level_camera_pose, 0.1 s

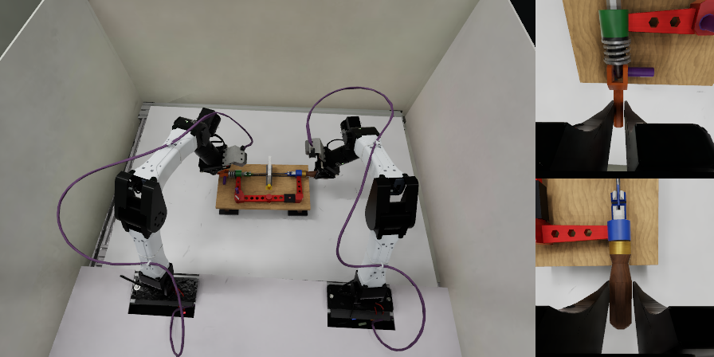R 171 885 494, -71 71 1, 3 1 100, 26. L -181 869 492, 30 95 3, -1 3 -100, 10. Camera 984, 0 88 47, 100 0 0
R543721373429571501503501600026 L455717373530595503499503400010

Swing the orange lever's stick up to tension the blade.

R542721374429571501503501600014 L452717372507600499501499400000
